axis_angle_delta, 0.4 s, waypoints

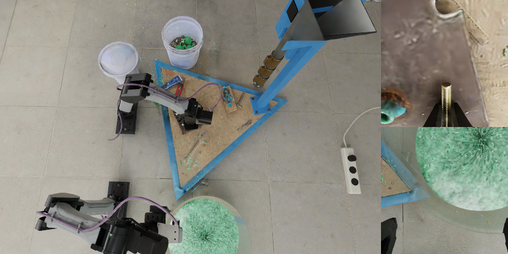R 274 -273 297, 45 2 -89, 2 -100 -1, 90. L 342 183 35, -1 4 -100, 17 -99 -4, 6. Camera 353 -134 1111, -1 27 -96, 100 3 0

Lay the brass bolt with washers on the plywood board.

right position: 0.0 0.0 0.0
left position: 2.6 -0.8 5.8; rotation: -0.18 -0.98 0.06 9.2; gripper: 0.0
